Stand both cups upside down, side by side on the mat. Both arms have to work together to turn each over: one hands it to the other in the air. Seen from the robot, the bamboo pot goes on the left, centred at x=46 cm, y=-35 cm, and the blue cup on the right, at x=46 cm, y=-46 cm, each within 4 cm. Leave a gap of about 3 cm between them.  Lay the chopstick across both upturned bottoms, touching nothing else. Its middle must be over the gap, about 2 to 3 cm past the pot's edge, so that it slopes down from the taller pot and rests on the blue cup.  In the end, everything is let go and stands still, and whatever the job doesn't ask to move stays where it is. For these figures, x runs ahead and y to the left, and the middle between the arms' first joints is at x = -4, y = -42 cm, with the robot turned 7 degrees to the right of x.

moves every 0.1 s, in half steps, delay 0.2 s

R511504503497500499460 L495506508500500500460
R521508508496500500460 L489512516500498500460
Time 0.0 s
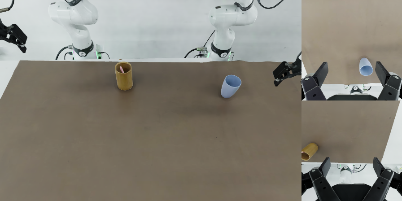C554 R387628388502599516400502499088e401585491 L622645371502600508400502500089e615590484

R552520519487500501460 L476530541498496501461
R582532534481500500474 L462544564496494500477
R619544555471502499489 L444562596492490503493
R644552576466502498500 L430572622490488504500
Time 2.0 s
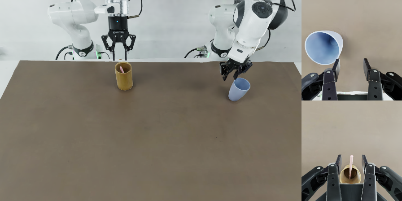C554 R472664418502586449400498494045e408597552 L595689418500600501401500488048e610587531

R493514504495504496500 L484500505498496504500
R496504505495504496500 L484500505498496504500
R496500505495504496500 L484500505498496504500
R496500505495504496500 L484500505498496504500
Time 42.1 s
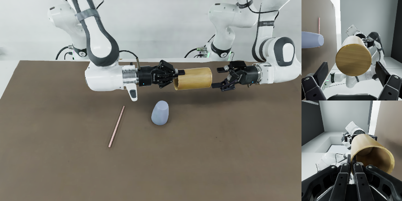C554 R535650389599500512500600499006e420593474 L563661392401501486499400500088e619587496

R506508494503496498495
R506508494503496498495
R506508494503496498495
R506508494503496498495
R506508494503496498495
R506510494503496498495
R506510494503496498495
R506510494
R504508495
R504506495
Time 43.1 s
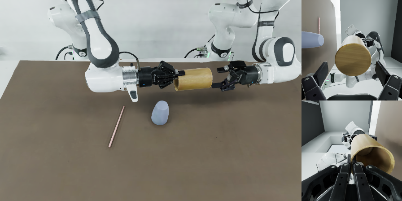C554 R535650389599499513501600499006e420593473 L563661392401501486499400500088e619587496

R502504496
R503504498
R502504499
R502504499
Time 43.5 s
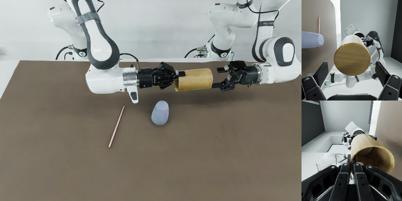C554 R535651388599499513501600499006e420594472 L563661392401501486499400500088e619587496

R502504499
R502504499
R502504499
R502504499
R502504499
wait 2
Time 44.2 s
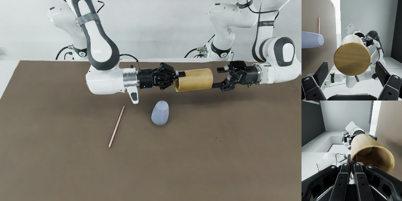C554 R535651388599498514502600500006e420594472 L563661392401501486499400500088e619587496

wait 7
L497500499
L493500500
L488500500
L483500499
L483500499501498497500
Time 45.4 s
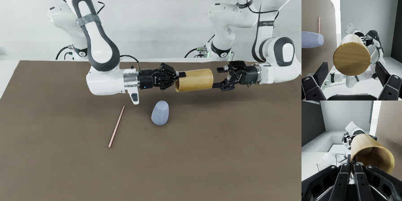C554 R535651388599498514502600500006e421594471 L563661392401501486499400500088e619587496

L481500496
L480500494
L480496494
L479494492
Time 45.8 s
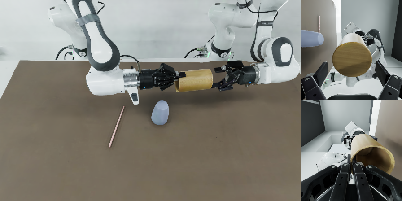C554 R535651388599498514502600500006e421594471 L561661393401502487499400499088e618587496

L479492489
L479492489498494501500
L479492489498494501500
L479494489498494501500
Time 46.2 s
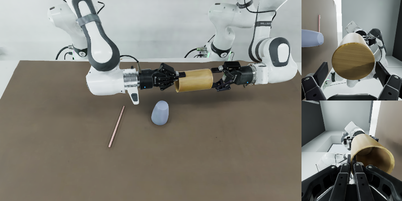C554 R535651388599498514502600500006e421594471 L558661393401502488498400499088e618587496

L479494489498494501500
L479494489
L479494489
L482494490
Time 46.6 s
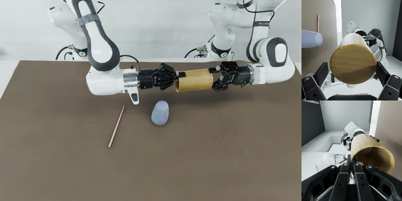C554 R535651388599498514502600500006e421594471 L555661392401502488498400499088e617587496

L484494489
L484496489
L486496490
L489496490
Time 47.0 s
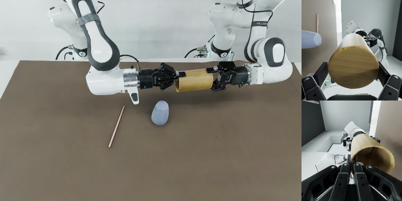C554 R535651388599498514502600500006e420594472 L553661392401502488498400499088e617587496

L494496490
L496496490
L496496493
L498498497
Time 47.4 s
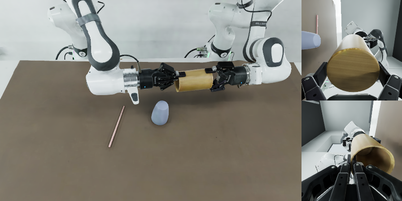C554 R535651388599498514502600500006e420594472 L552661391401502487498400499088e617587496

hold
hold
hold
hold
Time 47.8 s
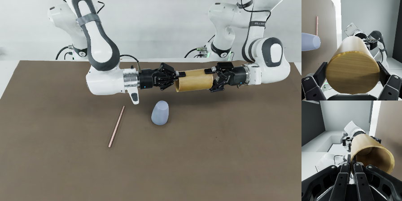C554 R535651388599498514502600500006e420594472 L551661390401502486498400499088e616587496

hold
L502498503
L502498503
L502498503
L502498503
L502498503
L502498503
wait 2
L502502503
L500502504
L500502504
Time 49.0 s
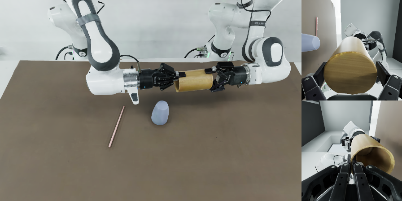C554 R535651388599498514501600500006e420594472 L551661390401502486498400500088e617586496

L500502504
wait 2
L501500502500500500460
L500500500500500500460
L498500501500500500460
L498498501501500502460
L498498501501500502460
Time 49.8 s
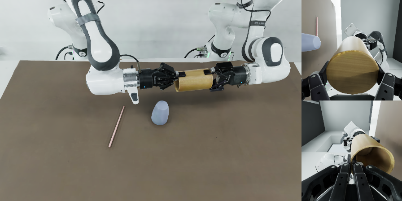C554 R535651388599499514501600500006e420594472 L552661391401502485498400500079e617586496

L498498501501500502460
R500500500500500500531
R500500500500500500531
R500500500500500500530
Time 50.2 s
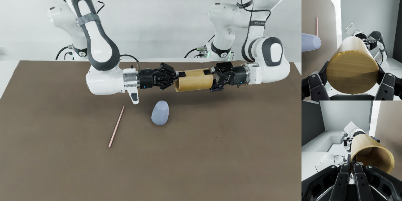C554 R535651388599499514501600500006e420594472 L552661391401502485498400500079e617586496

R500500500500500500517 L499496498
R492502498500500500505 L502496499
R486502497 L504496500
R464502494 L510496501
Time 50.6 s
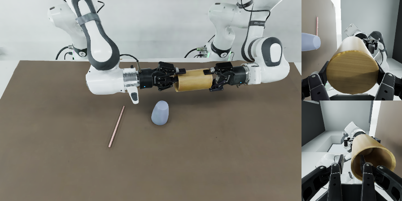C554 R535651388599498514502600500037e420594472 L551661391401502485499400499079e617586496

R444504493 L517496501
R422508492500500504500 L518500503500502493490
R407514490501500509500 L518504503502502485490
R405530491503502524500 L509516504504504469490
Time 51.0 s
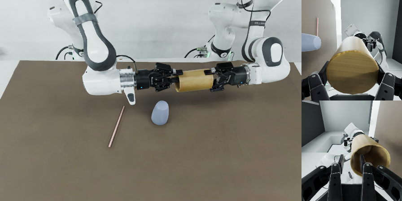C554 R530652386599499513501600500037e418593473 L553661390401502484499400499079e617586497

R408544492503504536500 L500524504508506453490
R414560490505508549500 L490528504511506442490
R420570489503510557500 L485526498512506436490
R422576488503512562500 L483526492512504432490
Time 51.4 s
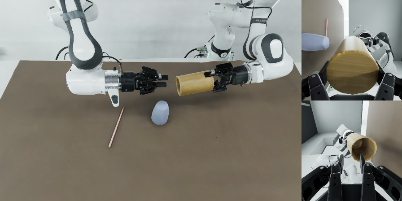C554 R515658383598515511485599501037e415591476 L553666391403519484481402497079e617586501

R423578486502512564500 L483530487512504432490
R423582486502512564500 L482532486512504432490
R425582485502512564500 L482534483512504432490
R426584487502510564500 L483536480512502432490
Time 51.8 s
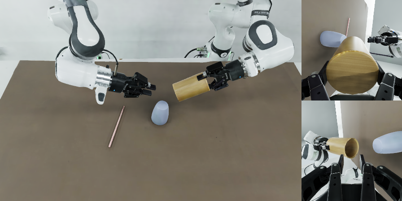C554 R504669381590544507456590504037e413589480 L551670391413547487453412493079e616585507

R428586486502510564500 L484536477512502432490
R427586484502512564500 L483536473512500432490
R427586484502512564500 L483540468511500430490
R427586482504512563500 L482544464511500430490
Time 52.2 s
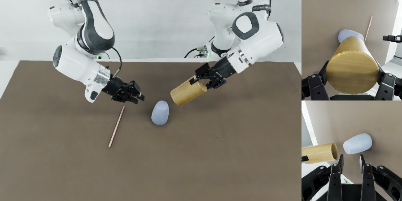C554 R490683378566575502425565509037e413588482 L548675392437577491423437489079e613585507

R429588481504512563500 L480548461512500432490
R429592476504512563500 L480552456511500434490
R430596471502510564500 L481552458514500435490
R438596468503510562500 L486554459513500442490
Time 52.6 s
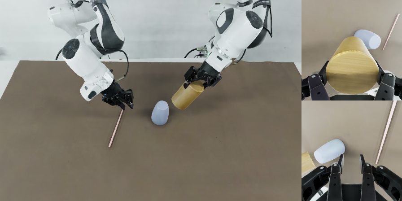C554 R477694377536593500408536515037e415589481 L546680392467594494407466487079e609586502

R446596466503510557500 L489554460511500449490
R462592469503506543500 L495556461508500460490
R474590474505504530500 L501558464506498468490
R486582478504502518500 L506556468504498476490
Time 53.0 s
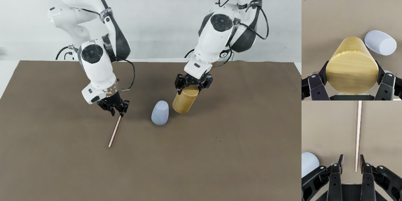C554 R467707375508600499402508521037e418592476 L543687390490599499401490487079e604588493

R495572480503500512500 L510554470503498482490
R502558480500500507500 L511546472500498486490
R506546482499500506500 L508540471500498488490
R504536483 L508532471498498489490
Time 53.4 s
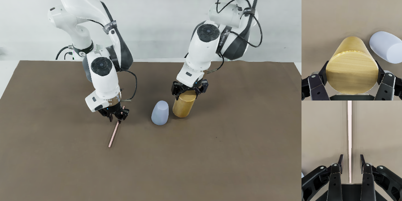C554 R465716375502600501402502522037e421594471 L543693390495600501401495486079e602589488

R503530486 L507528474498498489490
R503524486 L507524474498498489490
R503522489 L509520476498500489490
R503520489 L509518476498500489490
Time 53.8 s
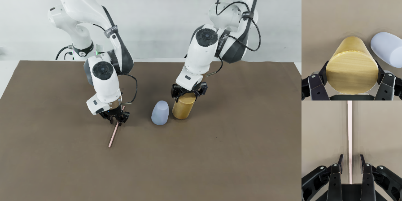C554 R465720374502600501402502522037e422596469 L542696389495600502401496486079e601590486

R503518489 L509516476498500489490
R503518489 L510516475498500489490
R503518489 L509516476498500489490
R503516489 L510516475498500489490
R504510491 L510516475498500489490
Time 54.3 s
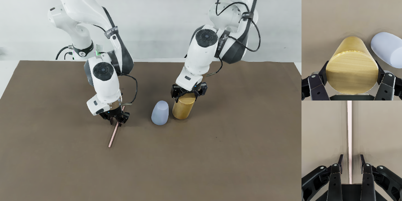C554 R465721374501600500402501522037e422596468 L542696389495600502401496486079e601590486

R502504492 L509516476498500489490
R501500494 L509516476498500489490
L510516475498500489490
L510516475498500489490
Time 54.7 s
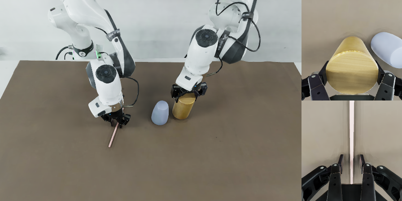C554 R466722373500600500402500522037e424597467 L542696389495600502401496486079e601590486

L509516476498500489490
L510516475498500489490
L509516476498500489490
L509516476498500489490
L509516476498500489490
L509516476498500489490
L510516475498500489490
L507514477497498492490
L502510480499498494490
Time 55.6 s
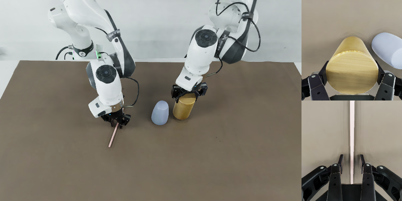C554 R466722372500600500402500522037e424597467 L543697389498600502401498486079e601590486

L501504483
L503502486
L503500486
L504500488
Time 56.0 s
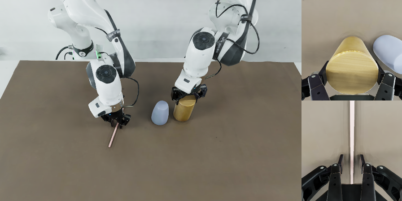C554 R466722372500600500402500522037e424597467 L543698388498600501401499486079e600591484

L504500488
L504502488
L505506490
L505512490
L505516490
L505520490
L505522490
L506524491
L506522491
